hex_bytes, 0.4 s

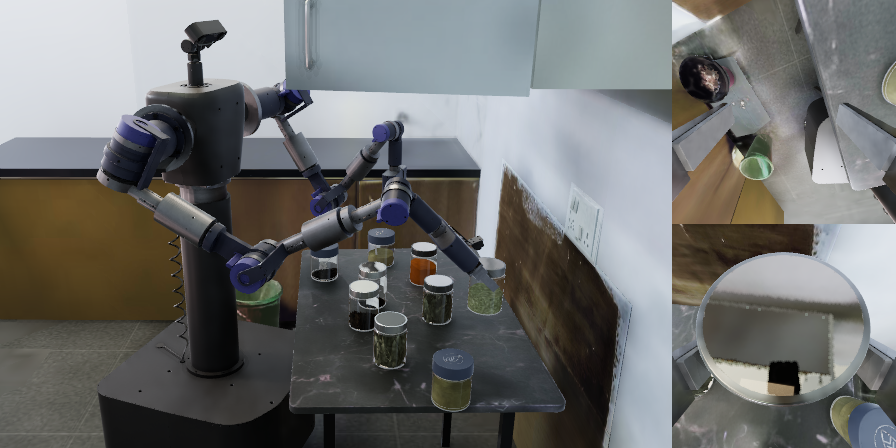R 347 649 1419, 69 72 10, 14 0 -99, 82. L 201 777 2206, 0 100 -1, -37 -1 -93, 90. Camera 873, 0 34 94, 100 0 0

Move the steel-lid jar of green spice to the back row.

614813C8777F80A87F23B800800800800800800001
